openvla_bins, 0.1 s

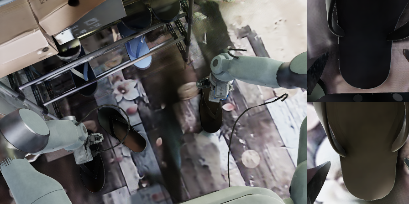R 249 -49 1375, 0 23 97, -99 -12 3, 101. L -268 177 1321, 0 24 97, -95 31 -8, 101. Camera 1339, 0 -23 -97

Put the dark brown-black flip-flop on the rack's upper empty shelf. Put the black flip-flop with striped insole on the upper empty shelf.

128 132 126 140 129 125 255 129 131 127 142 125 131 254
